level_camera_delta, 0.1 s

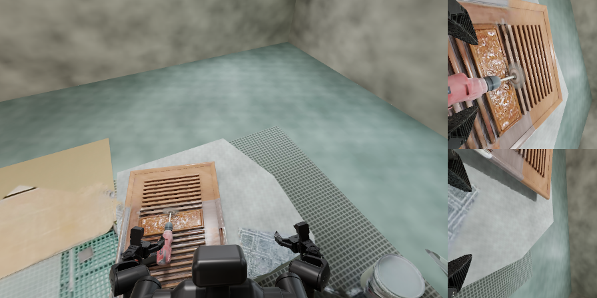R 303 1112 486, -24 58 78, 96 0 30, 95. L -362 1141 467, 12 63 76, 99 2 -16, 95. Camera 1414, 0 73 68, 100 0 0

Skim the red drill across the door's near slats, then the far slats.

L521543479488487499500
